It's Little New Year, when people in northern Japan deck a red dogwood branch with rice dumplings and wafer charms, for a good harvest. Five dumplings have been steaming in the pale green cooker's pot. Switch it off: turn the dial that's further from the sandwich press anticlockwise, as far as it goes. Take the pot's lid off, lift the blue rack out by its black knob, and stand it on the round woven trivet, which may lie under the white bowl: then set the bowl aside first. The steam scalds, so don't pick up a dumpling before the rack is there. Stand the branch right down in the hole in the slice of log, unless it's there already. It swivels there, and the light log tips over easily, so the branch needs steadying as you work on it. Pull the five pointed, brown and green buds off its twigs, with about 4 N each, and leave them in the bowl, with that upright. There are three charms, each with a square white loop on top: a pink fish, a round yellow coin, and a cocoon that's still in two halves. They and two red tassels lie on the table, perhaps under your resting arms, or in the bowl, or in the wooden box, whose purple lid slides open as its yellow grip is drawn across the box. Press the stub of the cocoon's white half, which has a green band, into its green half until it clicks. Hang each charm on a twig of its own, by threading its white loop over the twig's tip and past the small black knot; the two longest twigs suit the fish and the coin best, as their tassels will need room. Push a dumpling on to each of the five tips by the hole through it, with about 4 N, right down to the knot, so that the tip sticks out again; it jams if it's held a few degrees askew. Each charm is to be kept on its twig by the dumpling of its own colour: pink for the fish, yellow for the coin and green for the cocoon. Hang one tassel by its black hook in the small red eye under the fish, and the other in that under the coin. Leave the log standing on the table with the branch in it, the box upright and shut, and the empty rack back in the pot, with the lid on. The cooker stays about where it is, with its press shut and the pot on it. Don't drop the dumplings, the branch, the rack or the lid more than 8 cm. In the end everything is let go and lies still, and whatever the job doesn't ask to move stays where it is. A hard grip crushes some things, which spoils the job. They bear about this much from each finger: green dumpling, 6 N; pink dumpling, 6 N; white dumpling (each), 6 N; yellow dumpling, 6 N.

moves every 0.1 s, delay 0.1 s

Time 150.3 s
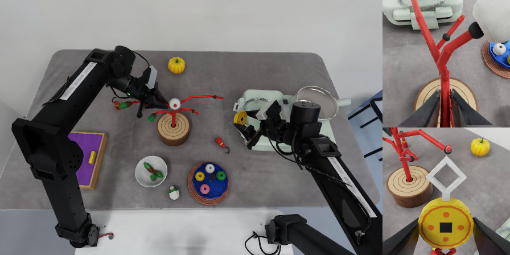C562 R545640334436552557566498575054 L485643346577564493492499400008

R492492510503500503490 L498509500499500505493
R492495510 L498509500500500505493
R493496510 L497509499500499504493
R495496510 L497510500500499505493
R496497510 L498509500499500505493
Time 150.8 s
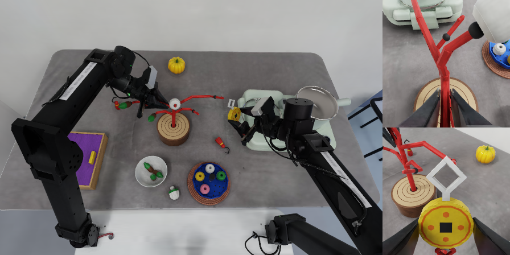C562 R540639337433548556564501577054 L485643346577564493492499400008

R496497510 L498509500499500505493
R496496510 L498509500499500505493
R499495508 L498509500500499505493
R501495507 L497509499500499505493
R501495506 L497510499500500505493
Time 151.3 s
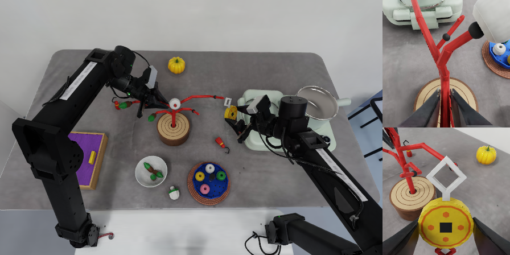C562 R537640338433548556564501577054 L485643346577564493492499400008

R501495506 L498509500499500505493
R501495506 L498509500499500505493
R501495505 L498509500499500505493
R501495505 L498509500500499505493
R502495505 L497509499500499505493
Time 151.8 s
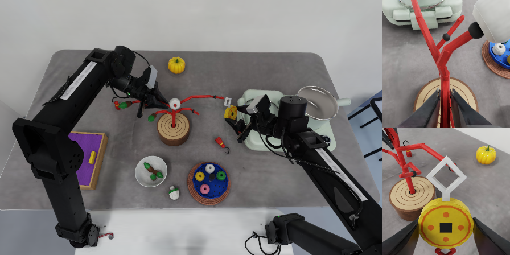C562 R537640339433548556564501576054 L485643346577564493492499400008

R502494505 L497509499500500505493
R501495505 L498509500499500505493
R501495505 L498509500499500505493
R502495505 L497509500499499505493
R502495505 L497510500500499505493
